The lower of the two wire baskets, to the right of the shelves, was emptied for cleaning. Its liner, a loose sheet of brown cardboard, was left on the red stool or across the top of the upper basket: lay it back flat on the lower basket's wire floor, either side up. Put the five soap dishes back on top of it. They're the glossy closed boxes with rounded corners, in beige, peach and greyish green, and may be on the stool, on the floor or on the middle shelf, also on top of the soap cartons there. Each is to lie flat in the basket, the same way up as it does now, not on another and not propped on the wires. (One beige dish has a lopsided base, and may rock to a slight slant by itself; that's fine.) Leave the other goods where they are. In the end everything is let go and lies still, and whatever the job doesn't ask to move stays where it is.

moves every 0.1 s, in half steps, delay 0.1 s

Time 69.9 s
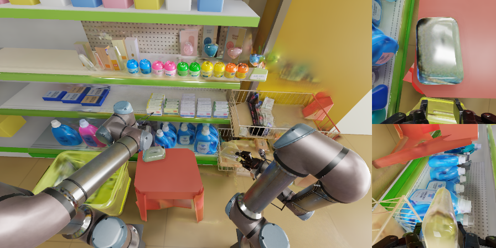C546 R594737399440542569472409531051 L436704386500600500510500401040

R669576647490550493490
R656568668490550493490
R643574680490558495490
R633584687488568495490
R619600674486580495490
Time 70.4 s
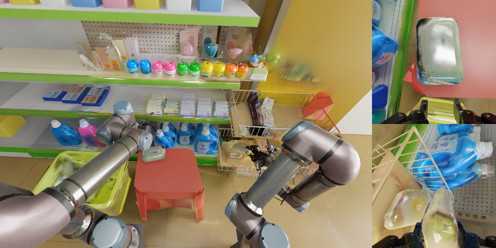C546 R620749421462549579478413544051 L436704386500600500510500401040

R608614658486590495490
R589618635488588497490
R574618614490582497490
R554610589494562500490
R537602568496542500490
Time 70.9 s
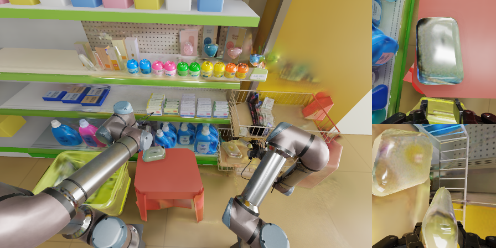C546 R635765443499556583497417556051 L436704386500600500510500401040

R522584549498526500490
R510570535498514500490
R505548520498506500490
R499530512
R498518506
